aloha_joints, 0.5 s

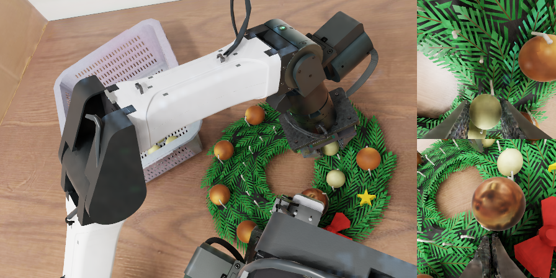R joints 73 101 34 -2 47 84, 207 -16 30, 77 0 -64, -23 -93 -28, 0. L joints -40 133 108 -62 2 -68, 339 -56 49, 1 -4 -100, 44 -90 4, 27. Camera -2 -201 699, 43 44 -79, 21 -90 -39
[-0.706, 2.325, 1.884, -1.087, 0.035, -1.194, 0.30, 1.268, 1.764, 0.599, -0.039, 0.820, 1.472, 0.00]

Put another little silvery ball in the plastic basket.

[-0.705, 2.292, 1.956, -1.142, 0.040, -1.196, 0.23, 1.267, 1.781, 0.587, -0.047, 0.764, 1.470, 0.00]
